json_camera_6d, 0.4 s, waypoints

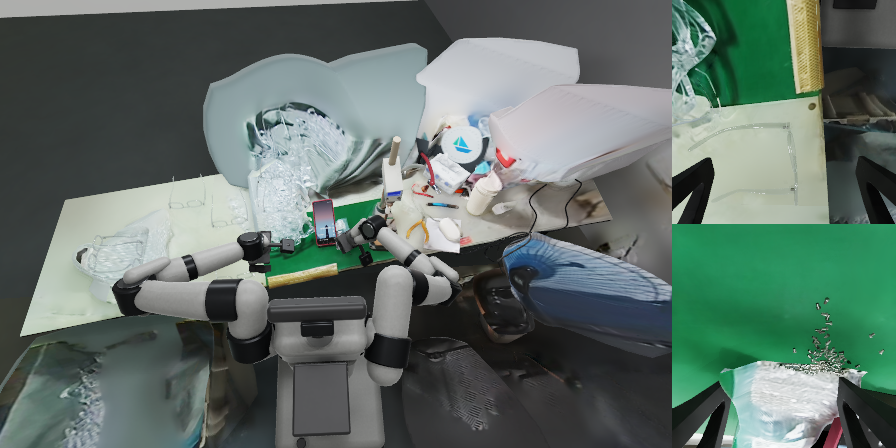R 46 65 1401, -21 17 96, -85 46 -27, 66. L -242 115 1221, -3 46 89, 7 89 -46, 89. Camera 1273, 0 -48 -88
{"right": {"position": [0.046, 0.065, 1.401], "rotation": [0.491, 0.870, -0.046, -0.845, 0.462, -0.267], "gripper": 0.066}, "left": {"position": [-0.242, 0.115, 1.221], "rotation": [0.997, -0.049, 0.064, 0.073, 0.886, -0.457], "gripper": 0.089}}

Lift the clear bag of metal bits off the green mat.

{"right": {"position": [0.048, 0.068, 1.403], "rotation": [0.493, 0.869, -0.054, -0.846, 0.463, -0.264], "gripper": 0.050}, "left": {"position": [-0.242, 0.115, 1.221], "rotation": [0.997, -0.049, 0.064, 0.073, 0.886, -0.457], "gripper": 0.089}}
